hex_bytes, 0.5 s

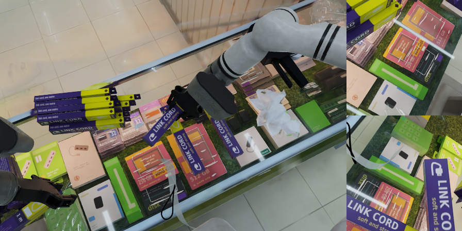R 4 661 308, -52 85 -9, -71 -37 60, 26. L -232 627 103, 33 94 9, 80 -22 -55, 42. Camera 743, 0 91 41, 100 0 0

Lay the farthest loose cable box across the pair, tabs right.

6A575B7C493E6B0B02FFF64467578A8DC820A35518
